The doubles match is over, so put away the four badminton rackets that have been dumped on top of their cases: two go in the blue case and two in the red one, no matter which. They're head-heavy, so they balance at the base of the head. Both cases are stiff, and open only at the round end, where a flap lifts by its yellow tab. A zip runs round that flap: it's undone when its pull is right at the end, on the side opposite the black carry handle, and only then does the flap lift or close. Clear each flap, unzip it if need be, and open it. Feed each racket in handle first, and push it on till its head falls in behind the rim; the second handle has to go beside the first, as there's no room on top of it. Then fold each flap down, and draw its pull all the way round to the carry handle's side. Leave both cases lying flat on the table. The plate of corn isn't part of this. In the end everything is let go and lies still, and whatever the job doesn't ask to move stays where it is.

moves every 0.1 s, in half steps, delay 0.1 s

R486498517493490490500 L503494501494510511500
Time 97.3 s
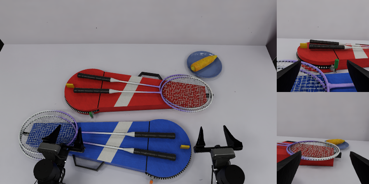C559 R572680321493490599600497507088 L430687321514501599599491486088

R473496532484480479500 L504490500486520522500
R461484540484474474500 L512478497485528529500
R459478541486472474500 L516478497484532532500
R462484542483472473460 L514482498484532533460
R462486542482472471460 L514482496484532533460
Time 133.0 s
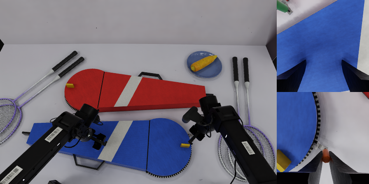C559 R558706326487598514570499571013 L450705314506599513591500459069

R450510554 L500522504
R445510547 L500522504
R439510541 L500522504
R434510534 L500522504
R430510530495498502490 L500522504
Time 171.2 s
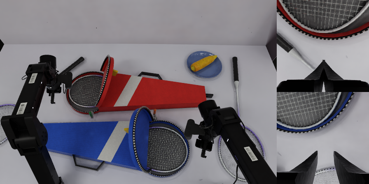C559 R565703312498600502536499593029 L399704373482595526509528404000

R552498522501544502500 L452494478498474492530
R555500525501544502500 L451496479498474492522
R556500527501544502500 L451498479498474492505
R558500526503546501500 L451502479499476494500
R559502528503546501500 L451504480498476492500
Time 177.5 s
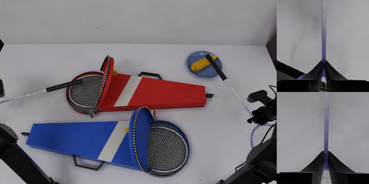C559 R623695330497600506591500542008 L338694346482597513535519408008

R500494467502452504493 L503496501501506502493
R500492467502452504493 L503492501
R498492468501450502493 L501492502
R498492466501450502493 L501490502
R499494465501452502493 L501492502
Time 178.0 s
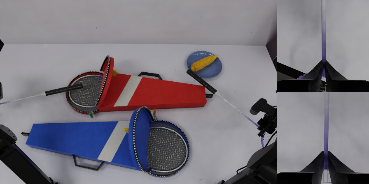C559 R625695324495600504573501569008 L338694346482597514533519407008

R499494465501452502493 L500494500
R500494467501452502493
R500492467499452503493
R503494463499452498493
R503494459498454496493
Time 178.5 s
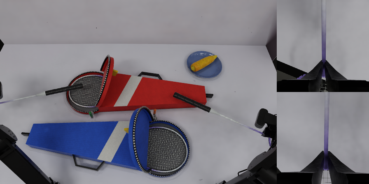C559 R626695316494600502544501590008 L338694346482597515532520407008

R502494471498468496493
R503494477498472496493
R503496477500472496493
R504494474500472496493
R501494482501480497493
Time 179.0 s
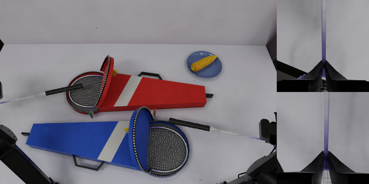C559 R628695310498600499521501598008 L338694346482597514532520407008

R498494486499482498493
R498496486499482498493
R501496482499482498493
R502494479499480498493
R501494482501482497493
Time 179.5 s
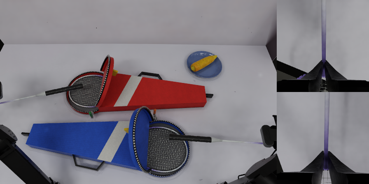C559 R629695307500600498507502600008 L338694346482597514532520407008

R497494488501488497493
R495494494
R494494496
R494494496
R494494496
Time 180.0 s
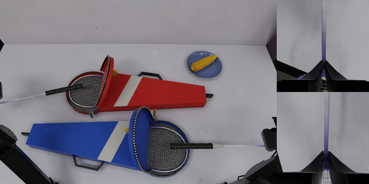C559 R630695305502600499501501600008 L338694346482597514532520407008

R494496496
R495498498
hold
hold
hold
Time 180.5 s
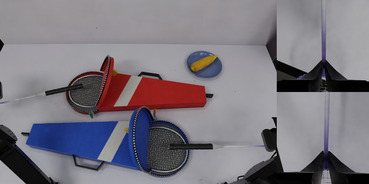C559 R629695304502600499501501600008 L338694346482597514532520407008

R472506502499500498493 L526506504497502503493
R445512505499500494493 L552514509496504506493
R433514507500502491493 L568514519498506510493
R439516506501506488493 L568514524501506511493
R441516505501506488493 L563514522501506511493
R439516506501506488492 L561514523502506508493
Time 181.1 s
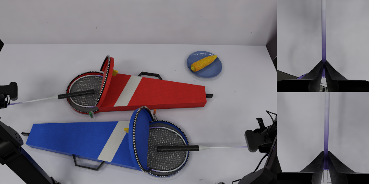C559 R614698305506600498499502600008 L353698349477597512525518405008

R436516505501506493493 L562514529502508504493
R436516505502506499493 L562516529502508499493
R436516505 L562516529501510497493
R436516505501504502492 L562516531501510497493
R434514506 L565514532503512497493
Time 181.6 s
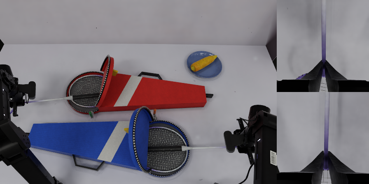C559 R599702305507600498500502600008 L366701354478597514518518403008

R434514506502504504492 L567514531503512497493
R434512504503506503492 L567512531503510497493
R432512505503506501492 L567510531501508497493
R430510506503506501492 L569510530501508497493
R430510506501506502492 L568512528501508497493
